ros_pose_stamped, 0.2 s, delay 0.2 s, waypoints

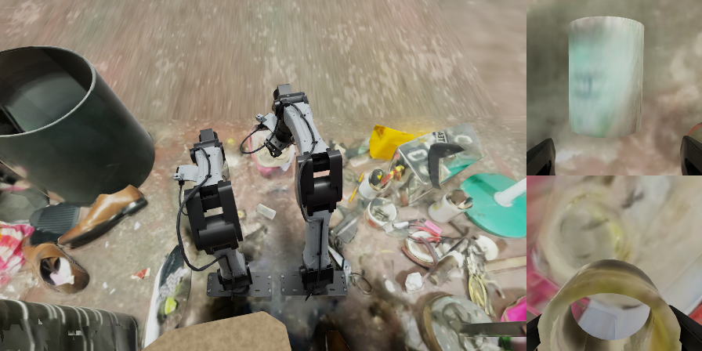R 421 -22 145, 11 12 -99, 71 -70 -1, 67. L 293 235 93, 0 33 -94, 100 1 0, 78. Camera -123 26 923, 49 1 -87, -1 -100 -2
right_pose: {position: {x: 0.4209, y: -0.0216, z: 0.1451}, orientation: {x: -0.920, y: -0.383, z: -0.073, w: 0.036}}
right_gripper: {position: 0.0668}
left_pose: {position: {x: 0.2935, y: 0.2350, z: 0.0925}, orientation: {x: -0.694, y: -0.699, z: -0.119, w: 0.121}}
left_gripper: {position: 0.0775}

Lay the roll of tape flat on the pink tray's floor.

right_pose: {position: {x: 0.4223, y: -0.0228, z: 0.1170}, orientation: {x: -0.921, y: -0.381, z: -0.078, w: 0.032}}
right_gripper: {position: 0.0529}
left_pose: {position: {x: 0.2848, y: 0.2491, z: 0.0545}, orientation: {x: -0.694, y: -0.701, z: -0.116, w: 0.117}}
left_gripper: {position: 0.0902}
